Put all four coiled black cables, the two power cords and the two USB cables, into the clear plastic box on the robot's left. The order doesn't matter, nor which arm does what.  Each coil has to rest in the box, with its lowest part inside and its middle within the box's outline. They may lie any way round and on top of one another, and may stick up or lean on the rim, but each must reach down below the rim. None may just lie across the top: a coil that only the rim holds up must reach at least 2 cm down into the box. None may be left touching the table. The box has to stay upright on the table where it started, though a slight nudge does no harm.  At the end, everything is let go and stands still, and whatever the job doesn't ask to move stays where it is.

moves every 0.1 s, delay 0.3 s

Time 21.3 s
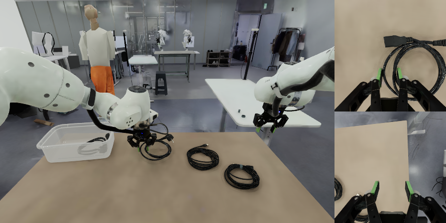C526 R619615427503598520600499491061e591515303 L467629418496598521599500516035e406525313

L501501501
L500495500
L500498499
hold
hold
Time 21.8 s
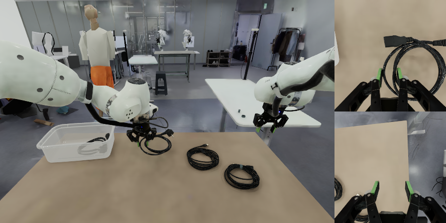C526 R619615427503598520600499491061e591515303 L466627418497598521599500516035e405523311

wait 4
L497497500
L495493501
L482474502
L470458502
L458452502
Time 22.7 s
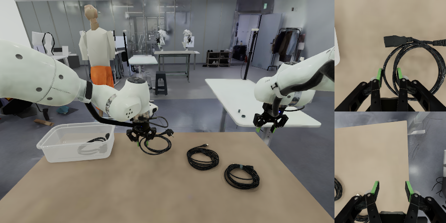C526 R619615427503598520600499491061e591515303 L466626418497598521599500515035e404522309

L456461502
L462478502499499500490
L467485502
L469492501
L467494502
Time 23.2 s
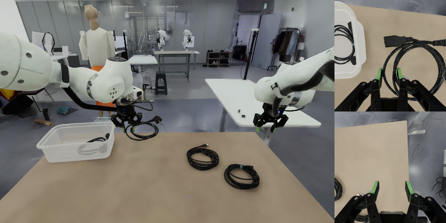C526 R619615427503598520600499491061e591515303 L446606420497598521599500516035e398516302

L465497503
L466499503
L466500502
L466500502
L466499503500499500490
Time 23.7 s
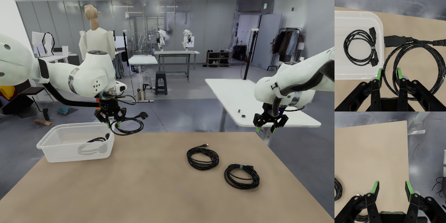C526 R619615427503598520600499491061e591515303 L429604422496598520599500517035e394514298

L467500503
L466500503
L466500502
L466500503
L466500503
